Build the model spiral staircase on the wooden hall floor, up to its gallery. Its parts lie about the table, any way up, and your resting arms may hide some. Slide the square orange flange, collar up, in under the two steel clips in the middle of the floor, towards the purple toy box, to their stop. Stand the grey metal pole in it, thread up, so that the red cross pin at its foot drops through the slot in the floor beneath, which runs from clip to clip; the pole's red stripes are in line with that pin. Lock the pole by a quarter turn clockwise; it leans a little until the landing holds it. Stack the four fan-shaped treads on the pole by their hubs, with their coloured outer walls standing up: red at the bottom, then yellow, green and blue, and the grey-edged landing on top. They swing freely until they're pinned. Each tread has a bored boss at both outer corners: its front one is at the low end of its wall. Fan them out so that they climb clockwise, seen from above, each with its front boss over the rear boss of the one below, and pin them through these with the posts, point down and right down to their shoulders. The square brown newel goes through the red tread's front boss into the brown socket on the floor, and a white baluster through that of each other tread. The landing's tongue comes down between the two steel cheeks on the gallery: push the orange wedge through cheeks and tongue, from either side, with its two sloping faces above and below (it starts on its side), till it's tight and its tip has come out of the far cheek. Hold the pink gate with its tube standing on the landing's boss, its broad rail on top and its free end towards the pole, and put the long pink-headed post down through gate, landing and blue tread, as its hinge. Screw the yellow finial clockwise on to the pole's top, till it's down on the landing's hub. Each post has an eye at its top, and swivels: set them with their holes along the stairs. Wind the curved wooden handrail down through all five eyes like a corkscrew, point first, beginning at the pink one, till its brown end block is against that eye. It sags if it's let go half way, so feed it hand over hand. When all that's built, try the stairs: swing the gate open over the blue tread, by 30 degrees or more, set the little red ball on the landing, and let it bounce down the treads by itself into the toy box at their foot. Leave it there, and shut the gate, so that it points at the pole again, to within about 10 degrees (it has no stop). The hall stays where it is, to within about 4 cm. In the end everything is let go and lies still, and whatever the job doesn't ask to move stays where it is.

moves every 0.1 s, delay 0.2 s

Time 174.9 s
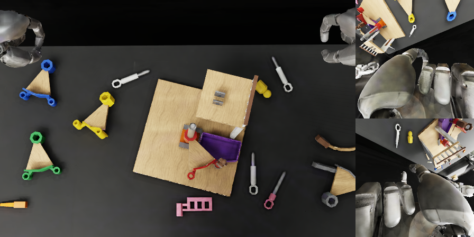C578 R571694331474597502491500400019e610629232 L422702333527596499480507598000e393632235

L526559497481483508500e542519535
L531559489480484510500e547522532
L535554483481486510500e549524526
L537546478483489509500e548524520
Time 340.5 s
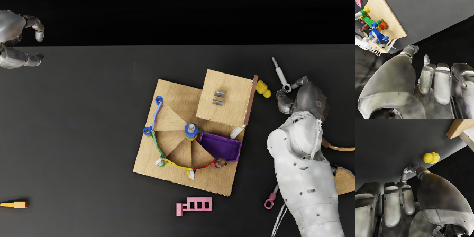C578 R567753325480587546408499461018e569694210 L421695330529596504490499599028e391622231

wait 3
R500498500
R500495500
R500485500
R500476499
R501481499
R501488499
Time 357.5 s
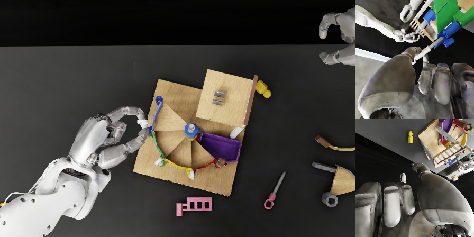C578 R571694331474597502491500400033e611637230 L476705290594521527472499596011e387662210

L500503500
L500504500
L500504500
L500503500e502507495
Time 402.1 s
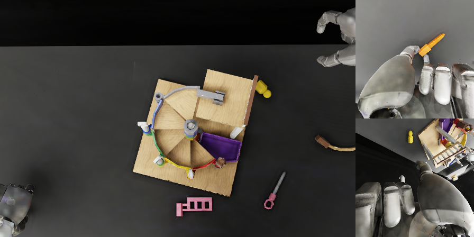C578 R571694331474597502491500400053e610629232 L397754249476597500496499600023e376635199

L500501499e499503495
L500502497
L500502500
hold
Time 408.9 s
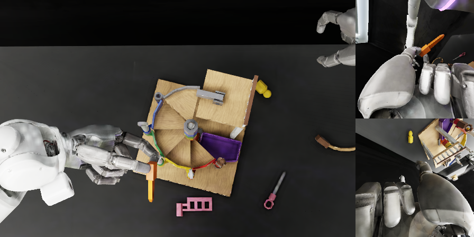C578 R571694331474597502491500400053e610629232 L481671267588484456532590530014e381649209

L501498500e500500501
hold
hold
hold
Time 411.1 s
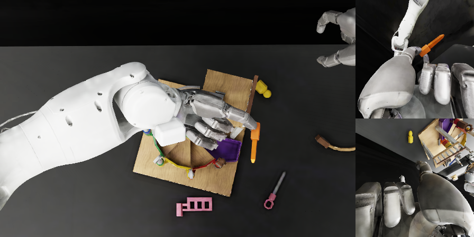C578 R571694331474597502491500400054e609628232 L527676284588478458522597495014e415640252

R494496500500498500500e499498501
R477483499503492499500e497491503
R456466496506483497500e495482505
R440452490509476495500e493474506
R431444480511471492500e491467505
R429442467513467489500e490460502
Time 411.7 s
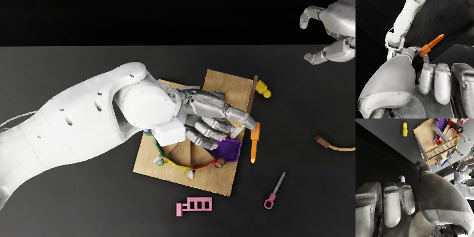C578 R549678327479598505521510403054e607619234 L527676284588478458522597495014e415640252

R432445454513464486500e489455498
R442451445513464483500e487452493
R456462438513465480500e487451487
R471473436513468478500e487453482
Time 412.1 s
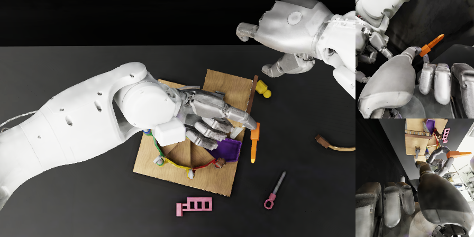C578 R524659308494599515566515426054e603603233 L527676284588478458522597495014e415640252

R485483439512471477500e487456478
R497491445510475477500e488461476
R506496454509480478500e489467475
R512499464507485481500e491474477
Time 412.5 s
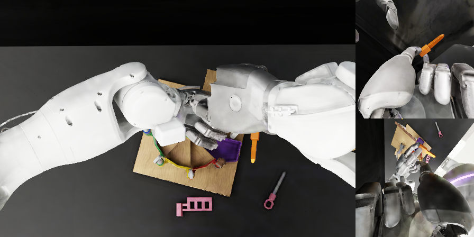C578 R516652281517593534593496465054e598585225 L527676284588478458522597495014e415640252

R512500475505489486500e494482482
R507500487503494492500e496490489
R502499496501498497500e498496496
R501500499
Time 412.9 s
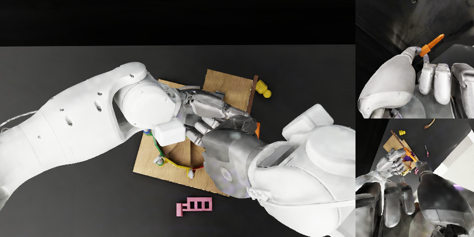C578 R521652269529585545595478480054e595576217 L527676284588478458522597495014e415640252

hold
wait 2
R505514510e503508509
R515542525e507524525
R517549523e508528527
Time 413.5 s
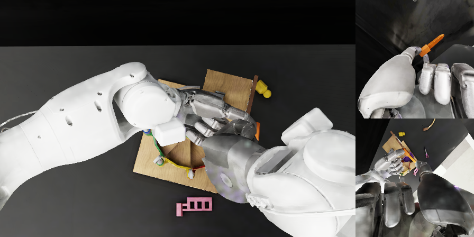C578 R522654271530584545595477480054e595578219 L527676284588478458522597495014e415640252

R508526508e504514512
R501505501
hold
hold
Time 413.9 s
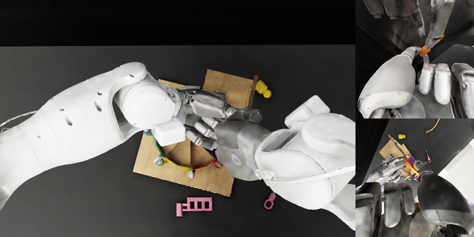C578 R526667276530584545595477480054e597584225 L527676284588478458522597495014e415640252

hold
R501504502499498501476
R502507504498495501476
R503507504498494500493
R502506503498495500500
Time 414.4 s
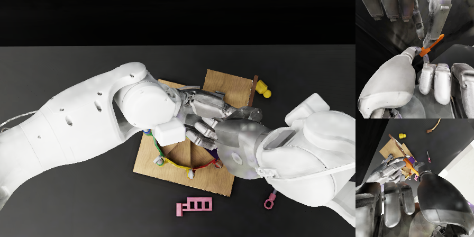C578 R527668277527585545596478484030e597584225 L527676284588478458522597495014e415640252

R502505503
R502505503499499501500
R501505502
R501505502500499500500
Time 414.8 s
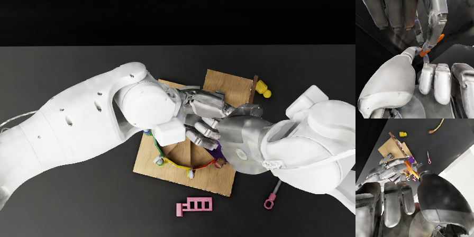C578 R528670279524586544597478489030e597586227 L527676284588478458522597495014e415640252

R501504502
R501504502500499500500
R501504502
R501503501499499500500
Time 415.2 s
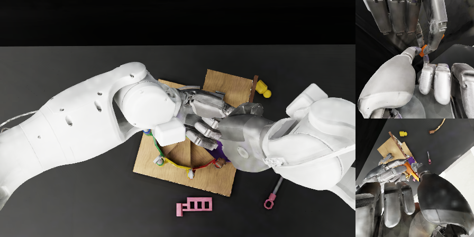C578 R528672280524586544597478491030e597586227 L527676284588478458522597495014e415640252

R501503501e495495500
R501503501e494494500
R500502502
R501503502
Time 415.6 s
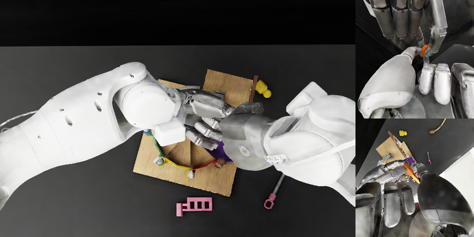C578 R528673280523587544597478492030e596586228 L527676284588478458522597495014e415640252

R501504502
R501504502
R501503502
R500502501
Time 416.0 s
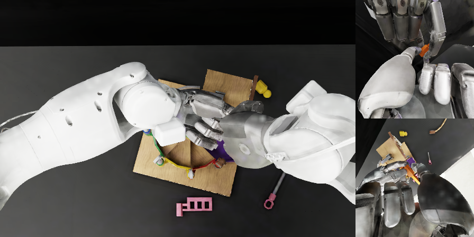C578 R529675281523587544597478492030e595586228 L527676284588478458522597495014e415640252

R500502500500500500470e496495500
R500501500500500500470e496495499
R499499500500499500492
R499499500500499500492
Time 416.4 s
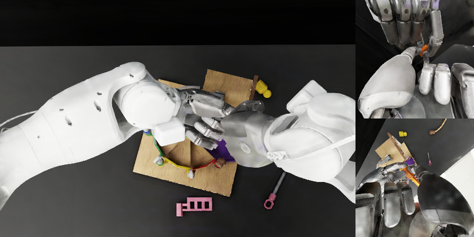C578 R529675281524587544597478492012e595585229 L527676284588478458522597495014e415640252

R499499500500500501492
hold
hold
hold
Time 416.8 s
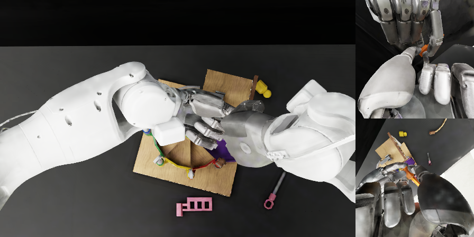C578 R529675281524587544597478492012e595585229 L527676284588478458522597495014e415640252

hold
L500501499500500500507
hold
hold
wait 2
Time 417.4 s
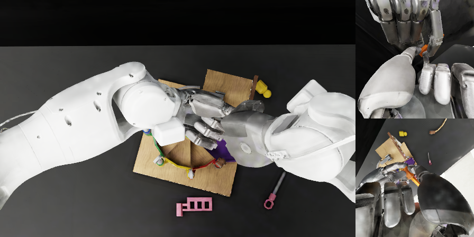C578 R529675281523587544597478492012e595585228 L527676284588478458522597495014e415640252

L500501500500500500514
L499501500500500500513
L499501500500500500513
L499501501500500500508e504483504
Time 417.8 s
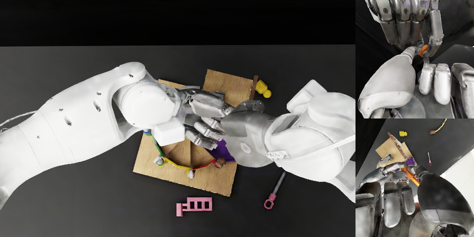C578 R529675281523587544597479492012e595585228 L527676284588478458522597494021e416639252

Le506478505
L499498502
L494501503
L489503505
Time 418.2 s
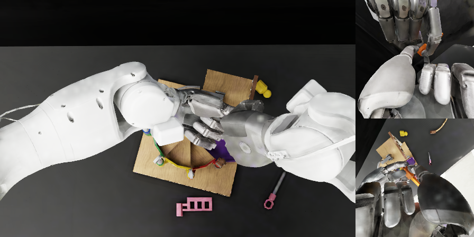C578 R529675281523587544597479492012e595585228 L527677284588478458522597494027e417634253

L488503506e502485501
L492502504e505481503
L495496504
L493495504
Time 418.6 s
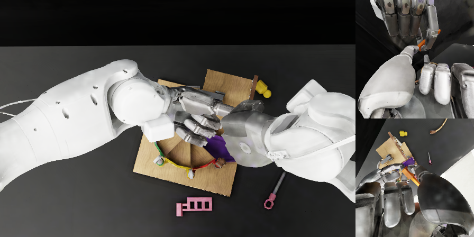C578 R529675281523587544597479492012e595585228 L522678286588478458522597494027e416632253

L492495504
L493496504e503484501
L494496504e506481502
L496494503
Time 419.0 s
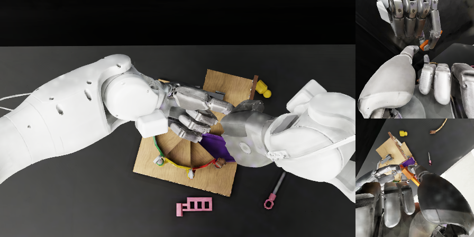C578 R529675281523587544597479492012e595585228 L519676288588478458522597494027e416628253

L495496503
L495497503
L497498502e506487501
L495490502e505480500
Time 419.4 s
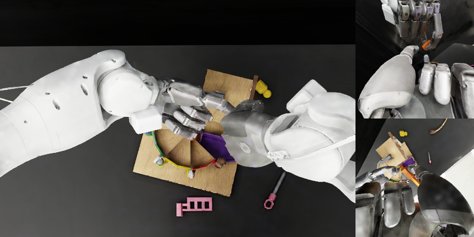C578 R529675281523587544597479492012e595585228 L517674289588478458522597494027e417623253

L493480504
L495488503
L498497501
L500500499
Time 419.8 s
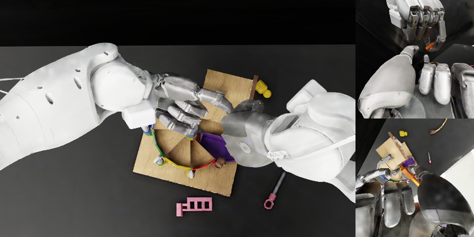C578 R529675281523587544597479492012e595585228 L515670291588478458522597495027e417618252

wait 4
L499501501501500500500e500500500
L497503503503500501500e499500499
L494505505505499503500e497500499
L491507507506499504500e495500498
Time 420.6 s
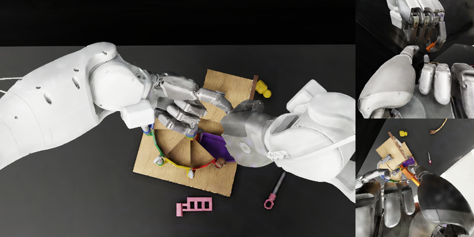C578 R529675281523587544597479492012e595585228 L514671291588481457520598498027e416618252

L488509510508499504500e495500498
L484512513510498505500e494500497
L481513514512498507500e492500496
L478514516514499508500e491501495
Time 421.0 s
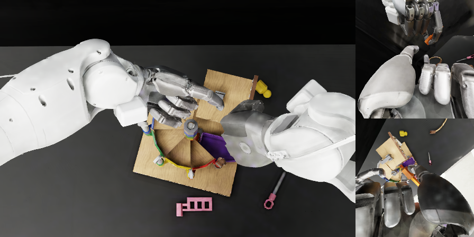C578 R529675281523587544597479492012e595585228 L509674295590491457514599509027e415618251

L476514519515499508500e491501495
L473514520516498508500e491501495
L470515521517498509500e489501494
L467514522518499510500e489501493
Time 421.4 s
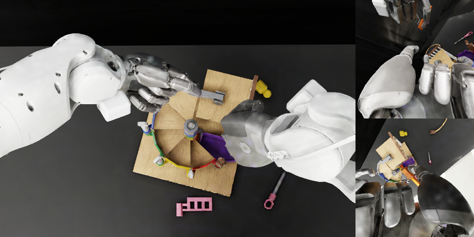C578 R529675281523587544597479492012e595585228 L499681303590512459502595532027e411619249

L465513523518500510500e489501493
L463512523518500511500e489501493
L461511522519501512500e489501492
L460509521519502512500e488501491
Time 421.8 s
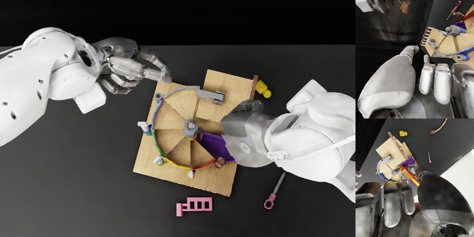C578 R529675281523587544597479492012e595585228 L483687313586537466487581557027e406619246

L459508520519502512500e489502491
L458507519518503512500e489502491
L458506517517504512500e490502491
L459506515517505513500e490502491
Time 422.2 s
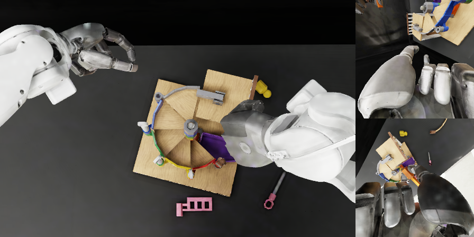C578 R529675281523587544597479492012e595585228 L465690322576561477477557579027e401620242

L460505513516505513500e490502491
L461504511514505512500e490502491
L462503509513506512500e491502491
L464503507512506513500e491502491
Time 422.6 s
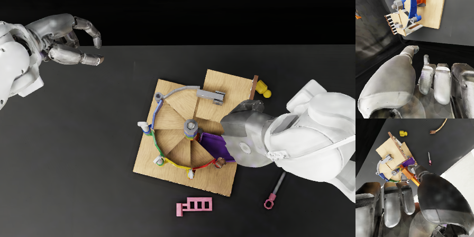C578 R529675281523587544597479492012e595585228 L448692328560579489476531592028e397621238

L466503505510506512500e492502492
L469502503509506511500e493502492
L471503502508505510500e493502493
L474503501506505509500e495502494
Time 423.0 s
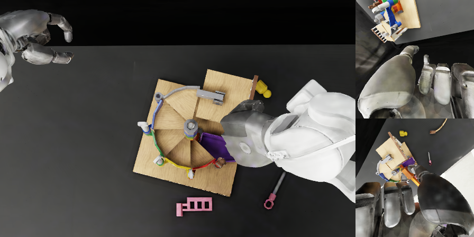C578 R529675281523587544597479492012e595585228 L433693330544590498481511598028e393622235

L478502501505505509500e496501495
L482502500504504507500e496501495
L485501500503503505500e497501496
L489501500502502504500e498501497
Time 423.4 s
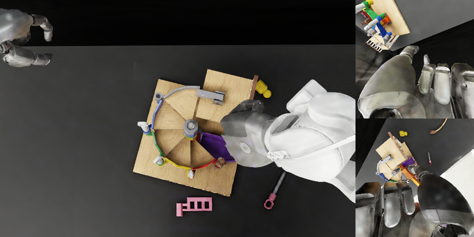C578 R529675281523587544597479492012e595585228 L424694330532595503488501599028e391622232

L494501500501501503500e499500498
L498500500e499500499
hold
hold
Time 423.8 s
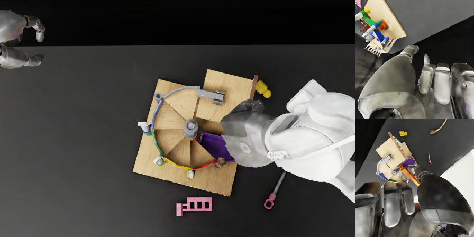C578 R529675281523587544597479492012e595585229 L421694330528596504490499599028e391622231

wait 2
R499502505e498502503
R496506517501501502492e496507510
R493513530502502504492e493515519
R491520541502503506492e490523526
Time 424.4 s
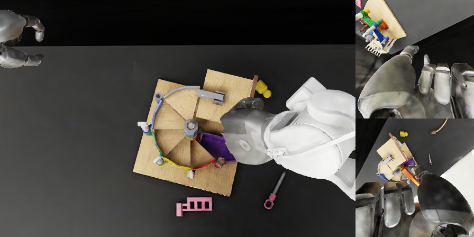C578 R528676285522587544597480491012e593588232 L421695330528596504490499599028e391622231

R489527547502504507492e488530529
R489534549502504507492e486537530
R491540546502505507492e486542528
R493544541502505507492e486544524
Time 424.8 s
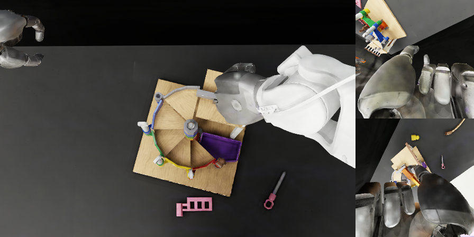C578 R524687306516587547598490484012e589600242 L421695330528596504490499599028e391622231

R495544533501505506492e487543519
R497540525500505505492e488538513
R498532517500503504492e491530508
R499519508500502502492e495518504
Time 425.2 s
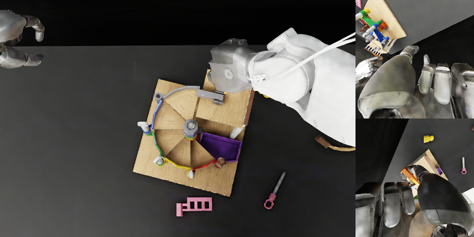C578 R523704322512587548597500476012e584615250 L421695330528596504490499599028e391622231

R499507502e498506501
hold
hold
hold
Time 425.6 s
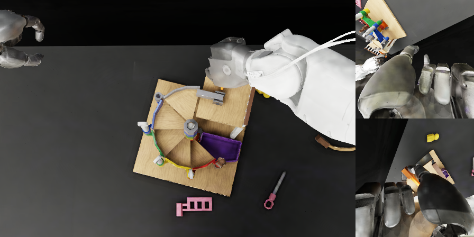C578 R522709324511587547597501474012e582622252 L421695330528596504490499599028e391622231

hold
R499501499500500501492
R499501498
R499501497500499501492
R499500497e493490502
R499500497e491487502
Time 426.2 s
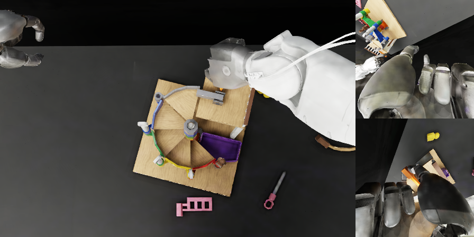C578 R522710323510587547597502475012e581621252 L421695330528596504490499599028e391622231

R497498498
R499500497
R499500497
R499500497
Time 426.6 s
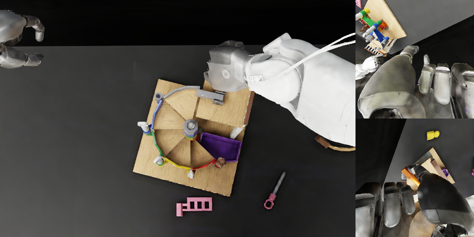C578 R521710321510587548597503475012e580618252 L421695330528596504490499599028e391622231

R500499497e496493501
R500499497e495492501
R498499497
R499500498
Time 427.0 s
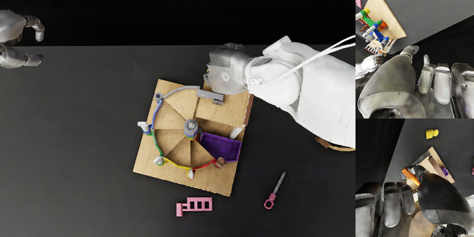C578 R521709320510587548597503475012e580617252 L421695330528596504490499599028e391622231

R500500498
R499500497
R499500497
R499500497
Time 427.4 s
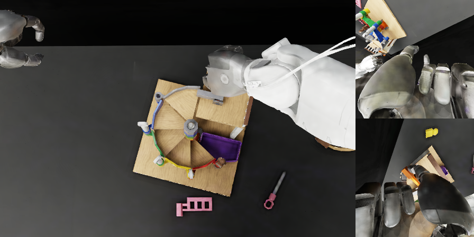C578 R521710319510587548597503475012e580616252 L421695330528596504490499599028e391622231

R499500497
R499500497e496494500
R499500496e495493500
R499499496
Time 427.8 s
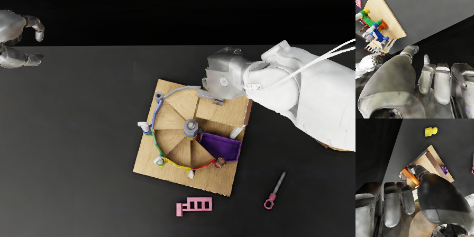C578 R520710318510587548597503475012e580615252 L421695330528596504490499599028e391622231

R499500497
R500500498
R500500497
R499500497
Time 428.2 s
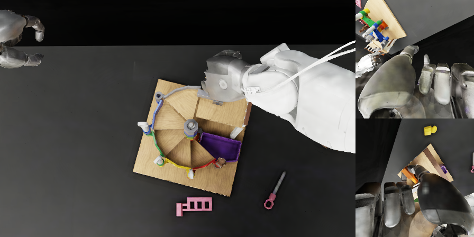C578 R520710316510587548597503475012e579613252 L421695330528596504490499599028e391622231

R499500497
R499500496
R500500500
R500500500
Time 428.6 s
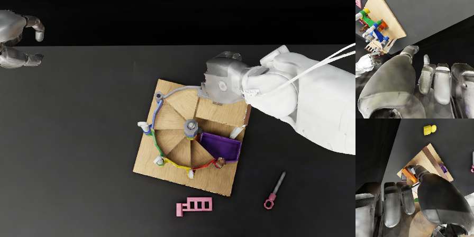C578 R520709316510587548597503474012e579613252 L421695330528596504490499599028e391622231

hold
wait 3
R500500500500500500514
hold
R500499499500500500511
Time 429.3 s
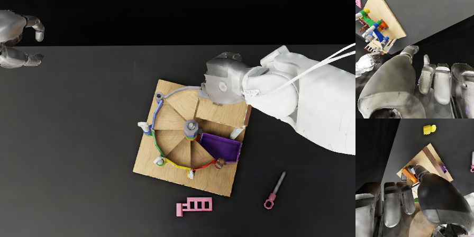C578 R520710316510587548597503475012e579613252 L421695330528596504490499599028e391622231

hold
R500499500500501500510
R500498500500501500510
R500496498501500500505
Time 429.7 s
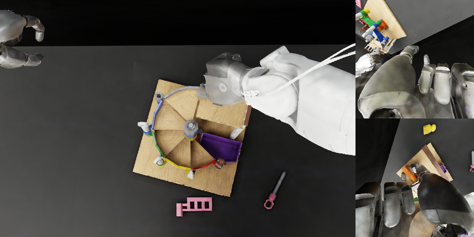C578 R520709315510587548597503475027e579612252 L421695330528596504490499599028e391622231

R500494496e498491498
R499479493e502481494
R497465489
R499468492
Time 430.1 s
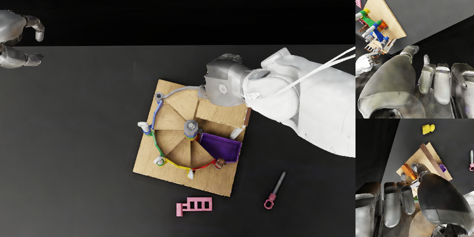C578 R519705313510587548597503475029e580608250 L421695330528596504490499599028e391622231

R500475495
R500487498
R500497501
hold
